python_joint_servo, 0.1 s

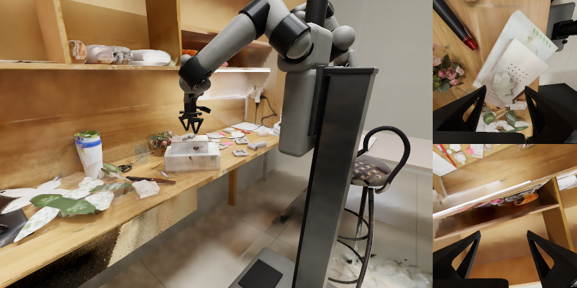R joints 32 74 125 -136 22 -49 -83, 277 -250 634, 92 1 -38, 11 95 28, 89. L joints -41 34 -55 -103 -35 44 -83, 469 98 183, 0 0 -100, -99 14 0, 73. Camera -285 767 456, 63 -71 -33, -75 -66 0
right.servo_j([0.560, 1.290, 2.190, -2.368, 0.379, -0.857, -1.450])
right.gripper.move(0.089)
left.servo_j([-0.719, 0.597, -0.965, -1.802, -0.617, 0.762, -1.451])
left.gripper.move(0.073)

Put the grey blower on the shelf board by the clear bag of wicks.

left.servo_j([-0.786, 0.686, -0.968, -1.939, -0.579, 0.828, -1.511])
left.gripper.move(0.074)
